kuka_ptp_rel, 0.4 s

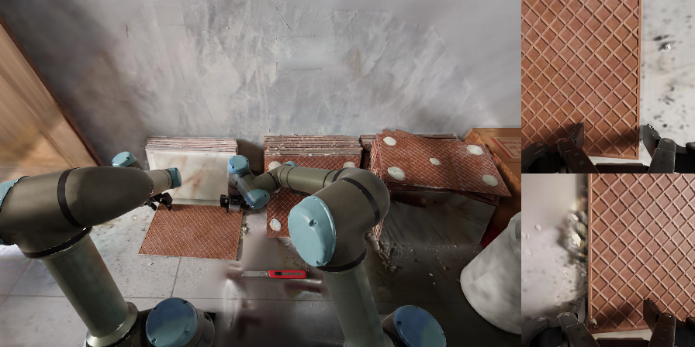R joints 125 -54 91 -132 -84 38, 469 212 13, 1 14 -99, 3 99 14, 70. L joints 106 -67 112 -133 -98 20, 481 550 14, 0 -14 -99, 4 99 -14, 70. Camera -128 58 930, 67 4 -74, 4 -100 -3

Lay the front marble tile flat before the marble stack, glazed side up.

R: PTP_REL {A1 0.34, A2 0.55, A3 -0.72, A4 0.12, A5 -0.03, A6 0.35}
R: GRIP(70.2)
L: PTP_REL {A1 -0.40, A2 -0.11, A3 0.39, A4 -0.35, A5 -0.01, A6 -0.41}
L: GRIP(69.9)
